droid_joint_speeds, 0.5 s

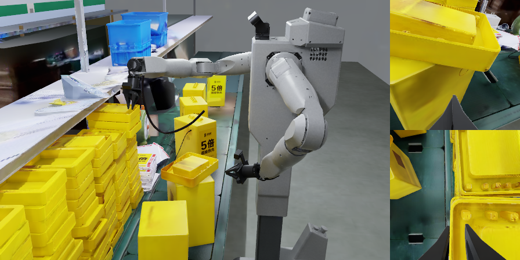R joints -74 -25 68 69 -10 -42 75, 728 16 582, 4 47 -88, 100 -6 1, 16. L joints -39 81 -41 -130 39 -35 -33, 231 232 349, 85 -43 -31, -40 -90 17, 0. Torso joints -65. Base. Camera 215 1871 1153, 10 -93 -34, -99 -10 0

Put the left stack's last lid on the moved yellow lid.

[-0.09, 0.31, 0.09, -0.28, 0.04, 0.00, 0.03, 0.81, 0.00, 0.00, 0.00, 0.00, 0.00, 0.00, 0.00, 1.00, 0.000, 0.000, 0.000, 0.000]
